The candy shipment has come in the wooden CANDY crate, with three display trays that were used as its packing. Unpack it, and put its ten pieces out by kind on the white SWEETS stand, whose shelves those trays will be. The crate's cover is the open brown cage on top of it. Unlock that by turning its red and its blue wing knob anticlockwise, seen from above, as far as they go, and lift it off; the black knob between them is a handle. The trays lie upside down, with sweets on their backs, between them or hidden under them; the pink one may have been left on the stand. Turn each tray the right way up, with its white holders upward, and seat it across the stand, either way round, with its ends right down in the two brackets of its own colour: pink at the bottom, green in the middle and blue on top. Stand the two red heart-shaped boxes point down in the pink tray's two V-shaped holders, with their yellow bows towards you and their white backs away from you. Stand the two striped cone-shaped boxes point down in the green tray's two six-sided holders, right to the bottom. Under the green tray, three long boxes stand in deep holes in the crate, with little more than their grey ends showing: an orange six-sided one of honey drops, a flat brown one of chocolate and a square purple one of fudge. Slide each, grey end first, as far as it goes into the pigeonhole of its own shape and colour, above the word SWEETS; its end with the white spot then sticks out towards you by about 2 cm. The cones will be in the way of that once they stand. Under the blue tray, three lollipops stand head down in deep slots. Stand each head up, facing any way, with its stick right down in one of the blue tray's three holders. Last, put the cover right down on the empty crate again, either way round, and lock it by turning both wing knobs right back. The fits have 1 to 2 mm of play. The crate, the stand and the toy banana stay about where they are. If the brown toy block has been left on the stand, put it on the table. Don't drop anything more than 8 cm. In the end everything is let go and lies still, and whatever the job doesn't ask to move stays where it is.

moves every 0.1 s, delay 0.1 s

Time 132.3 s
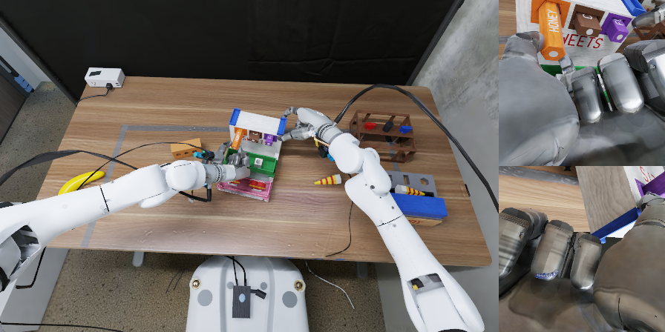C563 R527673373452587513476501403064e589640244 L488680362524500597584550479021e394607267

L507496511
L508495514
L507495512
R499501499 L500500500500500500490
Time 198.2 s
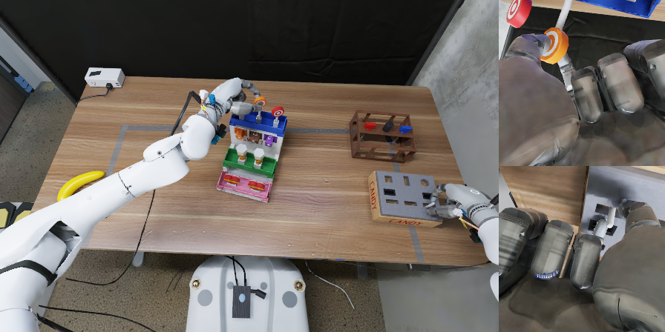C563 R637689314501600501441502420019e610628188 L507646378568571517476500597008e404618269

R500501501500500501483 L500507501
R500501500500500501486 L501507500
L501505500
L501503499
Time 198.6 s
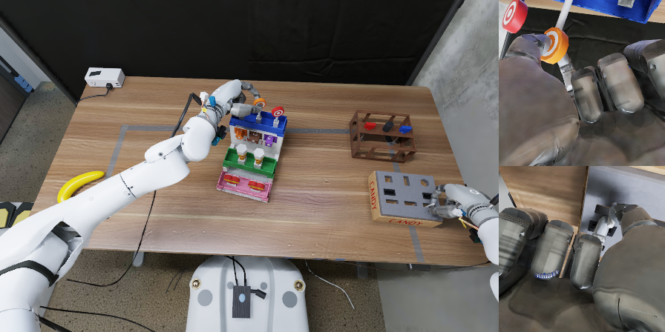C563 R637689314501600501441502419005e609628189 L507649378568571517476500597008e405619269

hold
hold
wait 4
R500490500 L500503500500499500495
R500479500 L500507499
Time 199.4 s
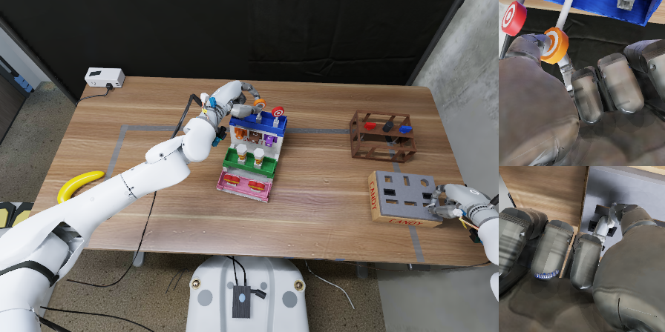C563 R637689314500600500440500420005e610628188 L507649378568571518476499597008e405619269

R500467502 L501509499
R501461504 L500510500
R500463503 L500508500
R499464503 L500506500
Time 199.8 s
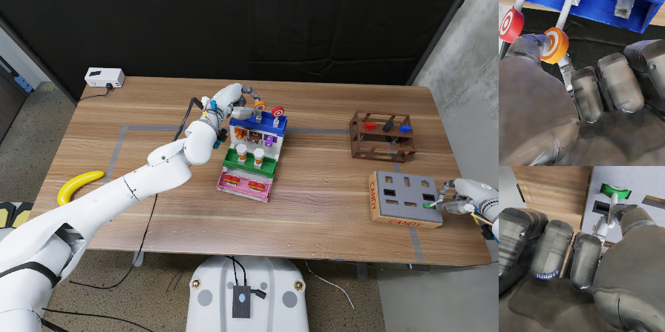C563 R637676314500600500440500420004e611626189 L507652378568571518475499597008e405620269

R479471509500500508499 L500503500500499501522
R459478515499500516499 L500502500500499501522
R444480521498500520499 L500500499500500500513
R438479524498500522499
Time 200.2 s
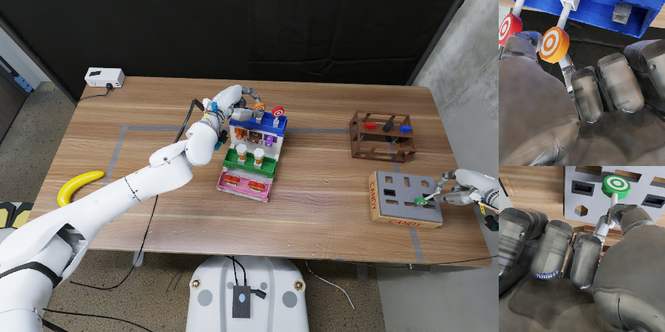C563 R623668317480598498440486421004e612626194 L508652378568571518475499597024e405620269

R434482526499499523499 L495492499
R435486526499499523499 L491483499
R434492525498499524499 L494473497500499494500
R434495525498500525499 L498468495501499489500
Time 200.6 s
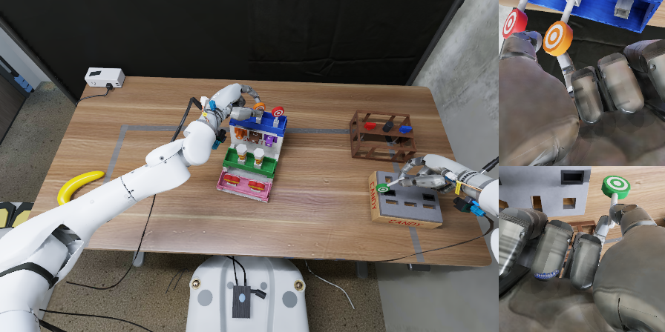C563 R597664327448585495450464421004e610631205 L507646377570569518475500597024e404621267

R436494525498500526499 L507479491502499482500
R437491526498500526499 L514491488501498477500
R440486527498500526499 L514501486499498475500
R442483527498500526499 L513501485499499475500
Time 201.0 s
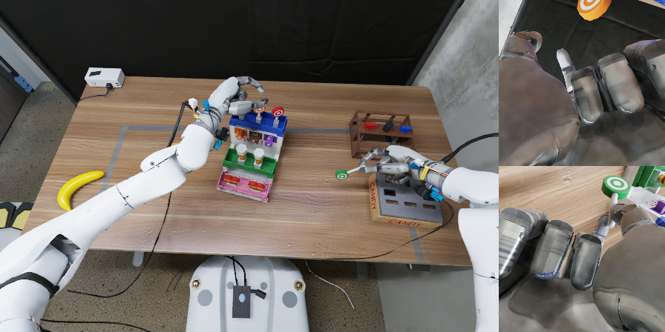C563 R572662336420559492467445423004e602639217 L511636373587544521474505596024e404627263

R447478528498501526499 L506499487500499475500
R450476528497501526499 L503498487500499474500
R455472528497500526499 L498499487499498474500
R458470528498500526499 L496500486499498474500
